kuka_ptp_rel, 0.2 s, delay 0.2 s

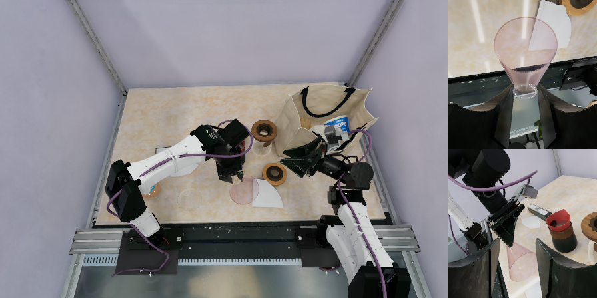R joints -3 37 16 46 -65 47, 196 -151 274, 44 88 17, 84 -34 -42, 47. L joints -53 94 84 -63 4 -60, 173 7 162, 11 -28 -95, 10 -95 29, 30. Camera -172 16 942, 51 4 -86, 0 -100 -4

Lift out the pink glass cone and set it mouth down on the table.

R: GRIP(48.3)
L: PTP_REL {A1 -1.34, A2 2.08, A3 -0.10, A4 -0.89, A5 -1.49, A6 -1.21}
L: GRIP(0.0)
